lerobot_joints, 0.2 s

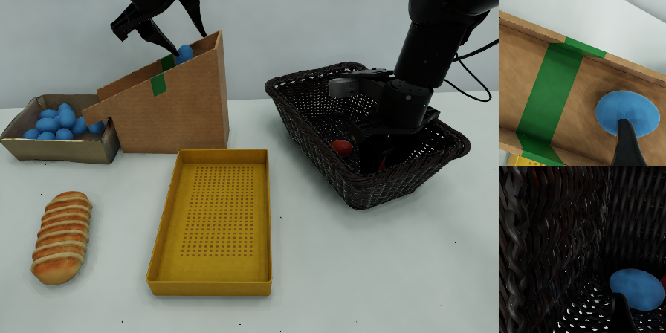R joints 11 139 -98 11 56 -23, 428 -164 61, -9 11 -99, 46 -88 -14, 42. L joints -14 143 -135 -17 61 -32, 570 118 197, 36 -35 -87, 31 -83 46, 43. Camera 29 13 416, 75 2 -66, 1 -100 -2
{"right_j1.pos": 11.1, "right_j2.pos": 139.1, "right_j3.pos": -97.6, "right_j4.pos": 11.0, "right_j5.pos": 56.5, "right_j6.pos": -23.4, "right_grip.pos": 42, "left_j1.pos": -13.6, "left_j2.pos": 142.7, "left_j3.pos": -134.9, "left_j4.pos": -16.9, "left_j5.pos": 61.4, "left_j6.pos": -32.1, "left_grip.pos": 43}

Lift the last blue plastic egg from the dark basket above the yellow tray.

{"right_j1.pos": 11.8, "right_j2.pos": 141.1, "right_j3.pos": -96.7, "right_j4.pos": 12.0, "right_j5.pos": 53.6, "right_j6.pos": -24.0, "right_grip.pos": 41, "left_j1.pos": -12.1, "left_j2.pos": 136.2, "left_j3.pos": -127.7, "left_j4.pos": -22.1, "left_j5.pos": 63.1, "left_j6.pos": -33.2, "left_grip.pos": 43}
